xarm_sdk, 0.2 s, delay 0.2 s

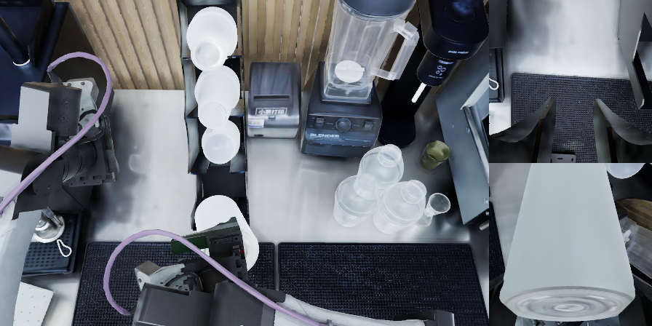R 176 41 295, 72 16 -67, 66 12 74, 75. L 297 261 328, 60 0 -80, 8 -100 6, 32. Camera -3 4 948, 45 3 -89, 3 -100 -2
right.set_servo_cartesian([176.5, 40.8, 294.8, 132.1, -1.2, 101.7])
right.set_gripper_position(735)
left.set_servo_cartesian([297.0, 261.4, 328.2, 175.6, -36.4, 7.1])
left.set_gripper_position(310)

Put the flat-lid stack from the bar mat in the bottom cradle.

right.set_servo_cartesian([185.6, 44.2, 294.0, 132.6, -0.6, 100.7])
right.set_gripper_position(346)
left.set_servo_cartesian([294.8, 268.6, 327.0, 176.4, -34.9, 6.7])
left.set_gripper_position(313)
